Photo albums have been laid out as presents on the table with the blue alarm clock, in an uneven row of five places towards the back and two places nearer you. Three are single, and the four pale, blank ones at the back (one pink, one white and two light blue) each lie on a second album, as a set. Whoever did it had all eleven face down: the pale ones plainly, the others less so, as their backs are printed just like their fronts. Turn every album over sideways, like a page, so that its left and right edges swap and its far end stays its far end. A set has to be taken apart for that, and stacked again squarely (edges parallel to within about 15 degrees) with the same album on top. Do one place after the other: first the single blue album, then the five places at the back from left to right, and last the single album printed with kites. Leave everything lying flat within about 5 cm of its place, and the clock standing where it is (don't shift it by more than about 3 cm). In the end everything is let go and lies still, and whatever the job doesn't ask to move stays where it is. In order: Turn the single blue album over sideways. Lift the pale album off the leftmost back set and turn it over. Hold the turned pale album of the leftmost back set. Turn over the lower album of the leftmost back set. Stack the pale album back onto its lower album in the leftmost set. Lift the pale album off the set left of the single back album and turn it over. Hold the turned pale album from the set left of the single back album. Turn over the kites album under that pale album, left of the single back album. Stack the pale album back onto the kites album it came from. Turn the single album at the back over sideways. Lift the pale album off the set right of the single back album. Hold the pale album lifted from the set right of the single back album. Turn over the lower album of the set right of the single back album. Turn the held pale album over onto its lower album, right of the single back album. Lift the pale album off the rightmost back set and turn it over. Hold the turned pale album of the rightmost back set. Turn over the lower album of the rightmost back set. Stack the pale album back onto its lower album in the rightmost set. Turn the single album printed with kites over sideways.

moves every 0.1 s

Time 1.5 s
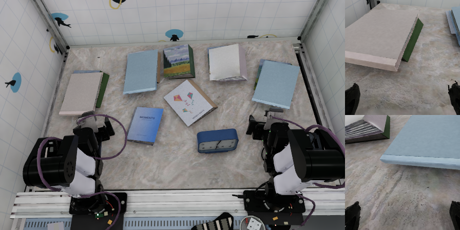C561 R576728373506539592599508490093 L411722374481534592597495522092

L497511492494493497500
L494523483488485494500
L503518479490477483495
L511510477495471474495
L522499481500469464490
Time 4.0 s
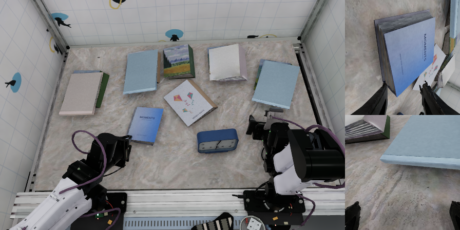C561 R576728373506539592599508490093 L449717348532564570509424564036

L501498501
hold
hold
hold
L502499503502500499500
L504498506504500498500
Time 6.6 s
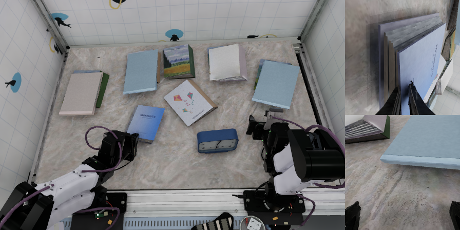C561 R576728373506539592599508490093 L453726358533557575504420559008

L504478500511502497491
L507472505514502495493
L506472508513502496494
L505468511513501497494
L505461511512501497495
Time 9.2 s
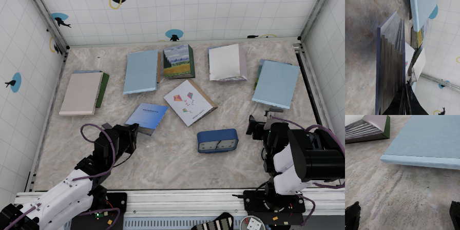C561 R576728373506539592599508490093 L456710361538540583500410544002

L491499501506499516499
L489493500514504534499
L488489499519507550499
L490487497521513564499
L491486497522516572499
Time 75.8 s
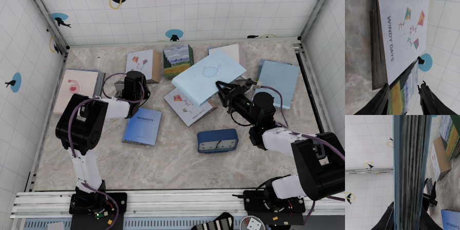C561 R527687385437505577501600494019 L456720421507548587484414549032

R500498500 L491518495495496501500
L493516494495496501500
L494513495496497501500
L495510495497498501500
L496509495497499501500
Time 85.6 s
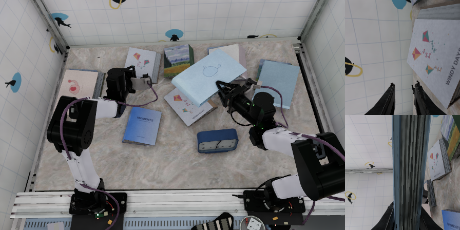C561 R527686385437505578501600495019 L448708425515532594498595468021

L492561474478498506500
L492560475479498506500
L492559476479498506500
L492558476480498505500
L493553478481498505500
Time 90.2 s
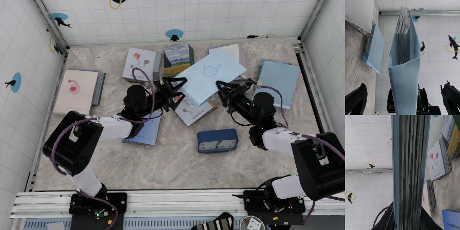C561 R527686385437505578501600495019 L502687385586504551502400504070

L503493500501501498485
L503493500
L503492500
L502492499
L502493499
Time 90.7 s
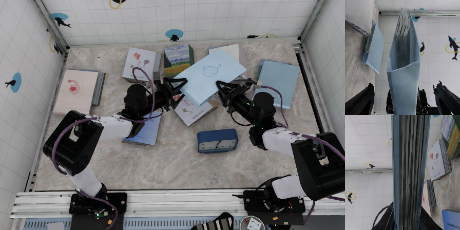C561 R527686385437505578501600495019 L502686386586504551502400504063

L502494498
L502494498
L501495499
L500495499
L500496500
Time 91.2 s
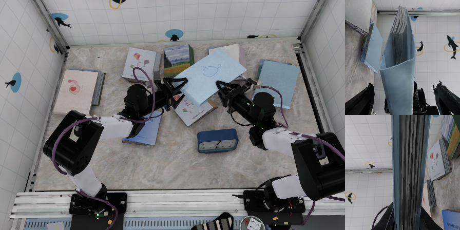C561 R527686385437505578501600495019 L503685386586502550501400504063

L500498500
hold
hold
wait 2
L499498500501500500500
L499495499503500499500
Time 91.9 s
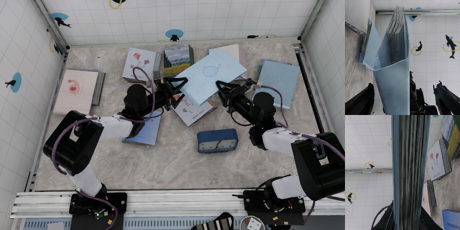C561 R527686385437505578501600495019 L503685386586501550500400502063

L499495499504500498486
L499496498504500498486
L498501498503500499473
L498506498501500500480
L498506498500500500470
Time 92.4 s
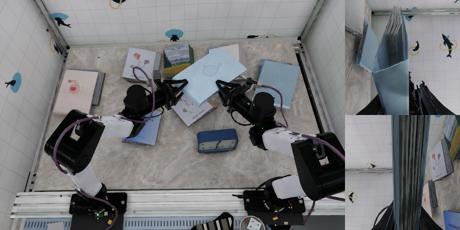C561 R527686386437503578500600496019 L503683386586498550498400500030

R500503500 L498502498501500500479
R500505500 L498498497502500499480
R500506500 L497495497503500498483
R500506500497499499514 L497492497504500498483
R499507499497499499500 L497489497505500497483
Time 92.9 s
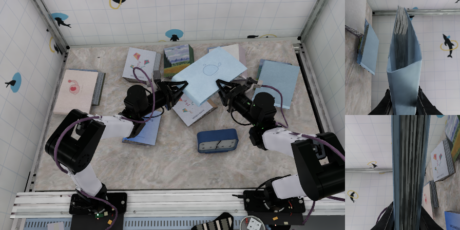C561 R527685386437502578500600497025 L503684386586499550498400500017

R501511495495498498516 L494488500506498497490
R503515491493498498505 L490486503506496497490
R510518482492497498514 L476494511504490500490
R516523474490497497512 L464502518502485502490
R523518468493498498507 L444507529501476504490
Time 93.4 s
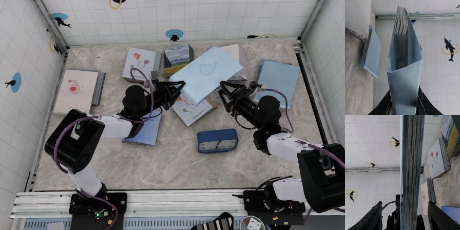C561 R531685380437504577501600495047 L499687389583501555500400502017

R524510466496498499500 L430508536502470506490
R520506473499499499500 L423505537502468507490
R515505482499499499500 L421502536503468507490
R506511491497499499500 L421500535503468507490
R502516495495499499500 L422502534503468507490
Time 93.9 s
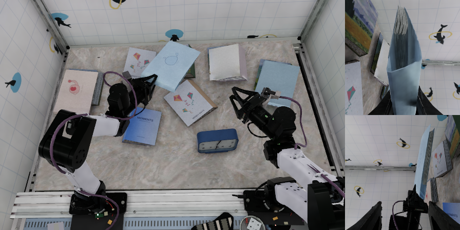C561 R539682373438500578499600500048 L471695404556511582507401508017

R500517497494498499500 L424505532501470508490
R500515498495499499500 L427509531499472508490
R500514498495499499500 L437511532500483511490
R501514498495499499500 L447510535502493515490
R501513499495499499500 L465502527509498513490
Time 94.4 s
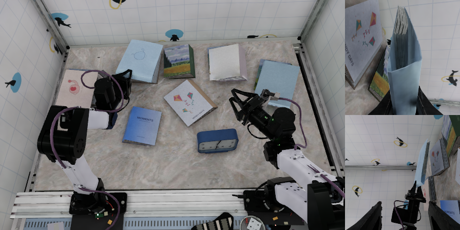C561 R538683372437501578500600498048 L447701415532519593513402515017

R501509499497499499500 L484495516515501509490
R500505500 L498501505514503505490
R500504500 L504504502513504503490
R500502501 L501511497508503503490
L500519493503502503490
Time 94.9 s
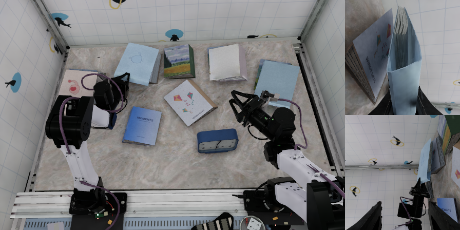C561 R539686372436504577501600496048 L442712420530519593519403514017

L499520492501501503507
L498519493501501503500
L498518493500500503514
L497522492497500503500
L497520492496499503496
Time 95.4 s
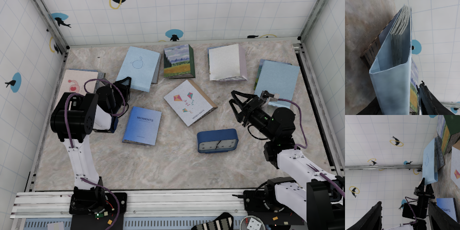C561 R539686372437504577501600495048 L442720419530522593521403516027

L497515492497499503490
L497513493497498503515
L497514493496498503520
L497516488495499503530
L497517482494499503521
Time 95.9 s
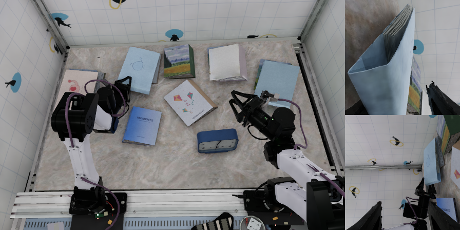C561 R539686372437504577501600495048 L442722418530524592521404518054

L493519472493499503514
L490516465494498504500
L487501464495498504500
L486487467496498504500
L487477476499498503500
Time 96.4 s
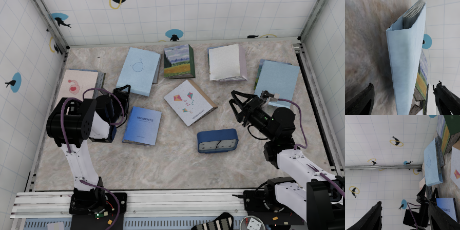C561 R539686372437504577501600495048 L441724408530529591522405523062

L487476482500497503500
L489492486497498503500
L492507487494498503500
L492515489493498503500
L492516489493498503500
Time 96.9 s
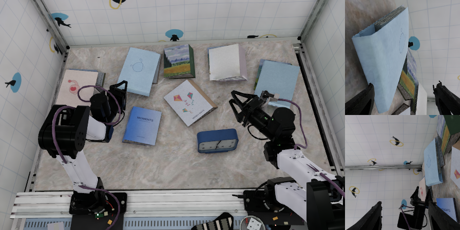C561 R539686372437504577501600495048 L440714407529524593521404518062

L492514489494498503500
L492514489494498503500
L493510492496498503500
L495503497498499502500
L497500499
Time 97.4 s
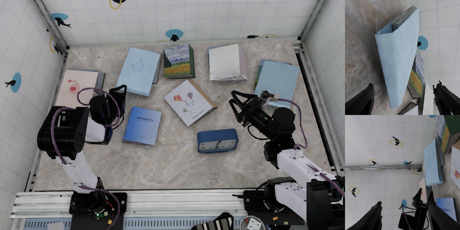C561 R539686372437504577501600495048 L438718404527530591523406524062

L498499499
hold
hold
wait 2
L498501499496495516500
L496503497492490532500
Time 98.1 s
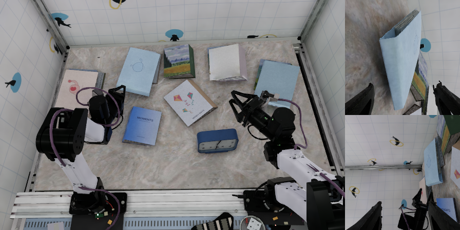C561 R539686372437504577501600495048 L436718403522533592529408526062

L516496504492496551494
L536492514492504564494
L549495523490513571493
L551501524487517575500
L550511523482520576495
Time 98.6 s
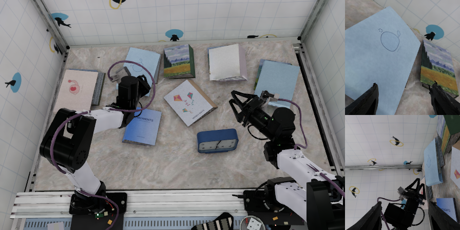C561 R539686372437504577501600495048 L454708411507542590581445520054

L550520520478522577500
L547522515477525575495
L544521511476527573500
L538521506476529570494
L535522502475530568500
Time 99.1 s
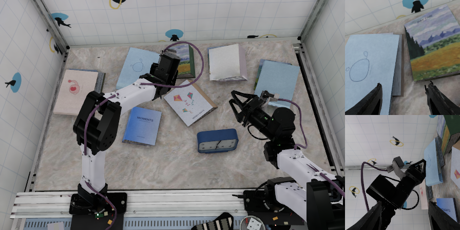C561 R539686372437504577501600495048 L479706423492557582596526491046

L535525496475533564495
L537528493474536560500
L534531496478532551495
L530532501482528543500
L519537505488519529500
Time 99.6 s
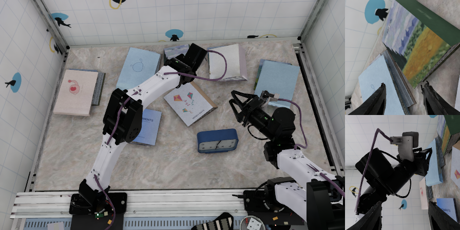C561 R539686372437504577501600495048 L497708427485566574549570448039

L511541509493512518500
L502540505494506512500
L501536503495503508500
L503526503497501504500
L503519503
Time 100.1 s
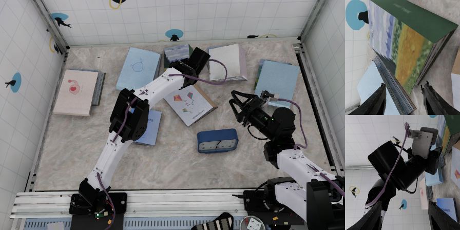C561 R539686372437504577501600495048 L497717428483568571535572440039

L503516503
L503516503
L503516503
L503516503
L503514502
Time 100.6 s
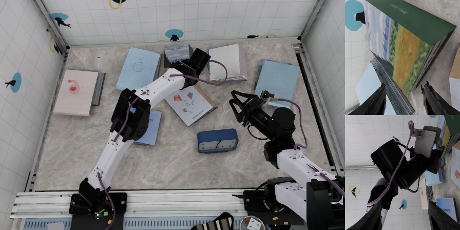C561 R539686372437504577501600495048 L498718428483568571534572439039

L502509501
L501501500
L501497500
L501497500
L501497500
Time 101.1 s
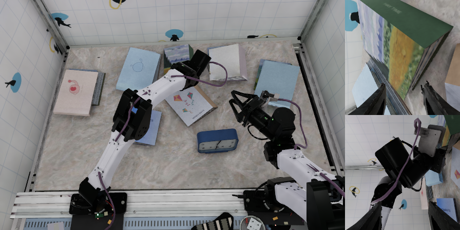C561 R539686372437504577501600495048 L498721428482569570534571439039

L500498499
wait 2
L501501501
L502503502500501499500
L502508506
L504513508499502498500
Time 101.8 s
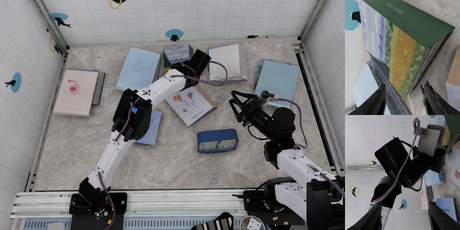C561 R539686372437504577501600495048 L498721429482569570535572439039

L504518511499503498500
L504521513498504497500
L502520514498504497500
L502517516498504497500
L502514516499503498500
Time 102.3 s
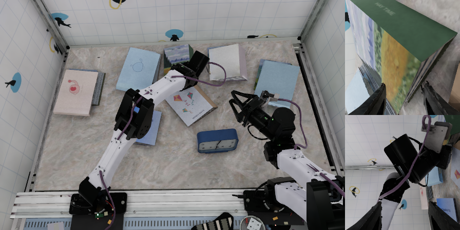C561 R539686372437504577501600495048 L498727432483570570536570439039

L502514515499503498500
L502512510499504499500
L501512507498504500500
L502507504500503500490
L502504503501502500490
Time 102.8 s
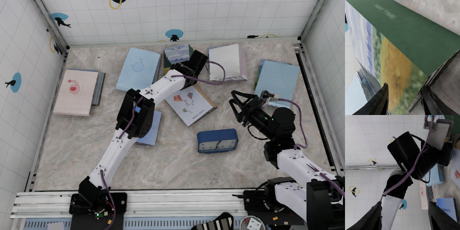C561 R539686372437504577501600495048 L498729435483569570536570439032

L501498503503501501477
L498494503506499503482
L498486503509499504486
L499481503511499503491
L500472502512500503492
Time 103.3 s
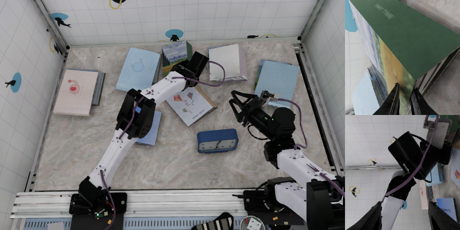C561 R539686372437504577501600495048 L497727437478563575535577446012

L501467502511502501494
L502463505512503501490
L502455509515503501490
L502447511515503502491
L502440512515503502491
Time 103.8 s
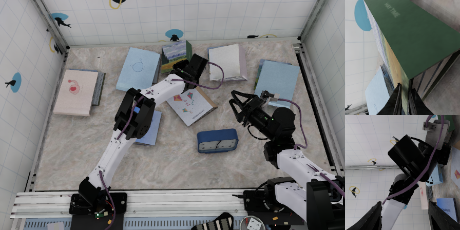C561 R539686372437504577501600495048 L495723438475553581529584454007

L503440509512503500493
L504442506509503498494
L505449504507503497495
L505454504507503496500
L505457503506503496500
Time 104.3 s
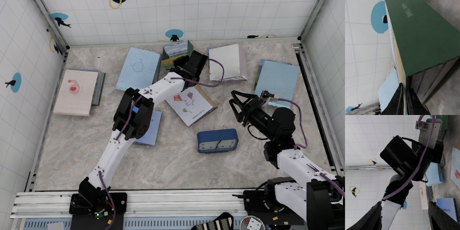C561 R539686372437504577501600495048 L495717439475549583526586457004

L504459502506502496496
L505460502506502496496
L504460502506502496496
L504462502505502496496
L503469502505502496497
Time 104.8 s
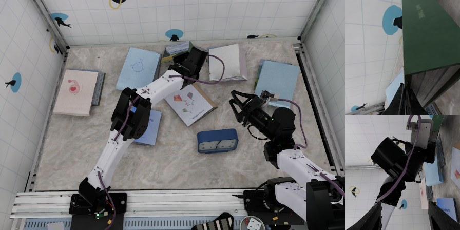C561 R539686372437504577501600495048 L496709440477547585527587460002

L503484502502501498498
L501497501
L501502501
L500505501
L500505501
L500505501
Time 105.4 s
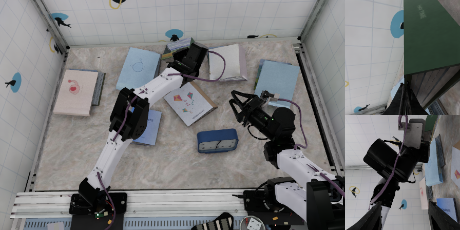C561 R539686372437504577501600495048 L496705440478546586529587461002

L500505501
L500506501
L499507500
L499508500
L499509500
L499508500
L504508499499500492498
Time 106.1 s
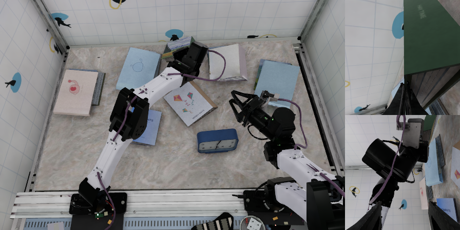C561 R539686372437504577501600495048 L496705440479545586529587461002

L509508499499501483498
L509504496500495465498
L507499493501488451498
L503486492503480438499
L501472493505476429498
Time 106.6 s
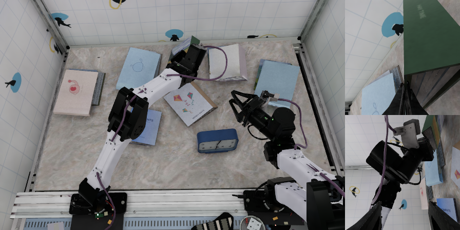C561 R539686372437504577501600495048 L497709438486552584566568469002

L503468494505474424499
L505464497506473421499
L506466499505471421499
L505467499504470421499
L505468499501470421499
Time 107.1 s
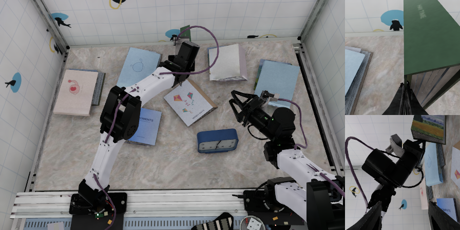C561 R539686372437504577501600495048 L497706437499555583600494505002

L505468498499471421499
L507469499493473422499
L509471500489476422499
L509476504484479428499
L507480505480481434499
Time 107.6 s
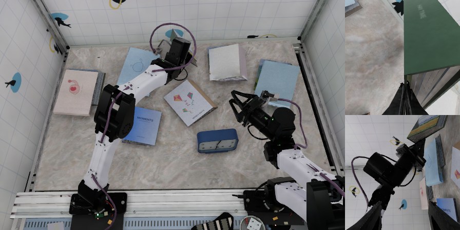C561 R539686372437504577501600495048 L498706437515559579560431540002

L507480509488487448498
L509481512496491460499
L510495508500496475498
L509506505503499484499
L505522499500501492498
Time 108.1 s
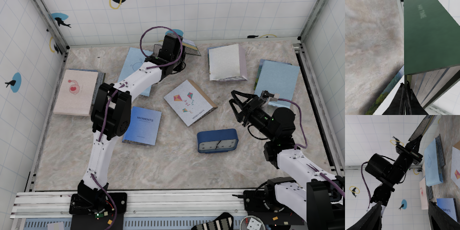C561 R539686372437504577501600495048 L498706440528558577518419555002

L501533493497502496498
L500533491495502498498
L500537487493503500498
L497545482490503502499
L495554477487503504498
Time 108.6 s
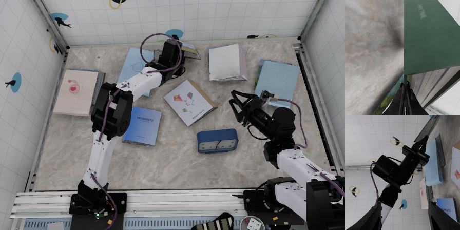C561 R539686372437504577501600495048 L498710440529556578514417554002

L493561473484504506499
L491569469480504508499
L489576465476504510499
L487584461473505512499
L486590460471505513509
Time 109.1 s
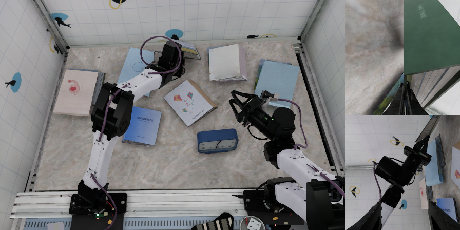C561 R539686372437504577501600495048 L498711440529554579512416554002

L485596458470505514500
L485600457469505514500
L486594459471505513500
L487583461474505512500
L487578461475505511500
